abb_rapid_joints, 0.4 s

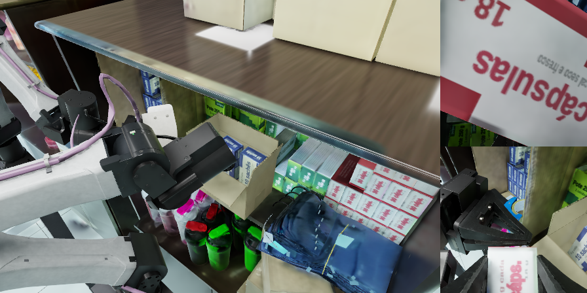R joints -24 39 40 -68 -66 -65, 165 -216 246, 51 77 -37, 83 -56 0, 34. L joints -73 107 54 43 -20 86, 208 -170 203, 60 -78 -16, -11 11 -99, 0. Camera -81 -580 611, 58 50 -65, 64 -77 -1
T_ROB_R: MoveAbsJ [-23.6,38.8,39.8,-68.0,-65.8,-64.8], vmax, fine, tool0;
T_ROB_R: g_MoveTo 34.5;
T_ROB_L: MoveAbsJ [-72.8,106.9,54.0,43.2,-20.3,85.9], vmax, fine, tool0;
T_ROB_L: g_MoveTo 0.0;

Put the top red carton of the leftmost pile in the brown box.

T_ROB_R: MoveAbsJ [-23.3,38.8,40.4,-67.8,-65.9,-63.9], vmax, fine, tool0;
T_ROB_R: g_MoveTo 29.4;
T_ROB_L: MoveAbsJ [-75.2,99.7,44.9,40.7,-21.4,85.5], vmax, fine, tool0;
T_ROB_L: g_MoveTo 0.3;
